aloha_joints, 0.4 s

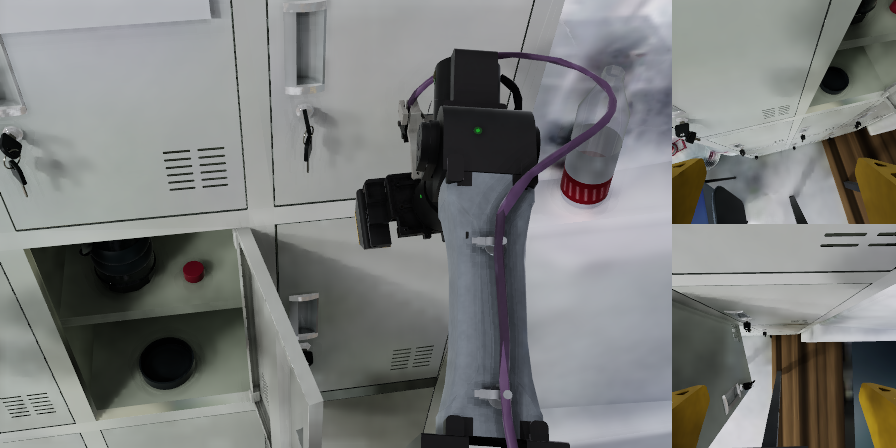R joints -12 77 97 -82 -5 -11, 277 -275 524, 48 -1 -88, 0 -100 1, 93. L joints 28 56 27 -23 30 30, 260 274 316, 70 -19 -69, -24 -97 3, 93. Camera -230 -77 1112, 66 -13 -74, -16 -99 3
[0.481, 0.985, 0.479, -0.406, 0.520, 0.529, 1.00, -0.216, 1.339, 1.697, -1.436, -0.093, -0.190, 1.00]

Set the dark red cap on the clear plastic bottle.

[0.201, 0.895, 0.294, -0.048, 0.363, 0.258, 1.00, -0.216, 1.339, 1.697, -1.436, -0.093, -0.190, 1.00]
